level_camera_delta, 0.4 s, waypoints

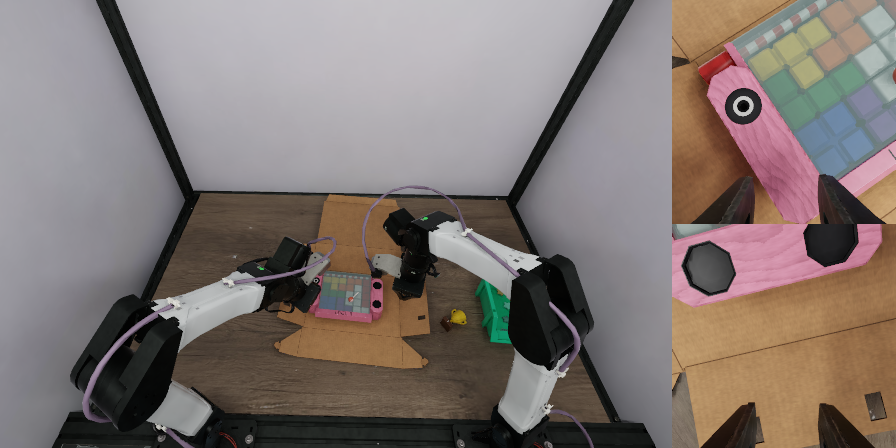R 182 716 434, -2 100 4, 33 -3 94, 27. L -54 723 438, 34 84 43, 78 0 -63, 28. Camera 804, 1 73 68, 100 -1 0

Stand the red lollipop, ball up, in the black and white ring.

R530486504505533500501 L570489505533492476501
